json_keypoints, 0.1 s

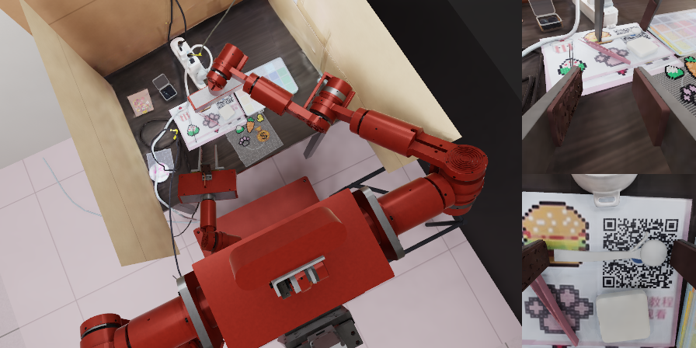R 536 -34 22, 25 3 -97, 8 -100 -1, 94. L 376 57 67, 84 -32 -43, -35 -94 1, 38. Camera 72 25 1142, 16 -7 -99, -43 -90 0
{"right": {"points": [506.0, -37.2, 137.8, 531.3, 22.7, 22.0, 540.5, -90.7, 21.3]}, "left": {"points": [275.2, 94.6, 118.7, 366.4, 29.2, 66.9, 386.5, 84.0, 66.2]}}

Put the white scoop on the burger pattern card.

{"right": {"points": [506.7, -36.8, 147.1, 532.0, 23.3, 31.3, 541.2, -90.4, 30.5]}, "left": {"points": [275.3, 94.5, 118.6, 366.6, 29.4, 67.1, 386.6, 83.8, 66.3]}}
